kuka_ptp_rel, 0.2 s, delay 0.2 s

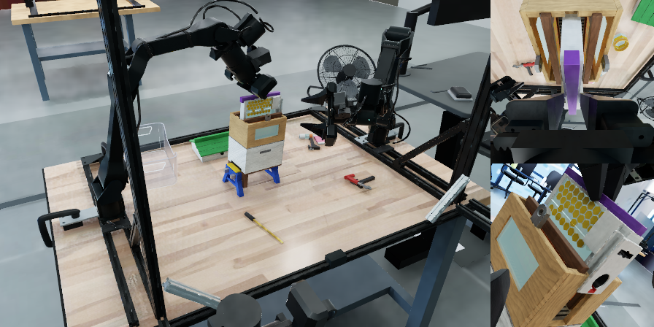R joints 33 86 29 58 64 -35, -46 -108 241, 52 85 2, 70 -45 55, 79. L joints 3 105 110 -59 -2 -2, 24 -2 290, 6 -59 -81, 100 9 1, 19. Camera -937 524 731, 76 -38 -52, -44 -90 0

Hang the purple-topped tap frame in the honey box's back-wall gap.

R: GRIP(79.6)
L: PTP_REL {A1 0.03, A2 -0.68, A3 -3.76, A4 3.03, A5 0.02, A6 0.03}
L: GRIP(6.7)
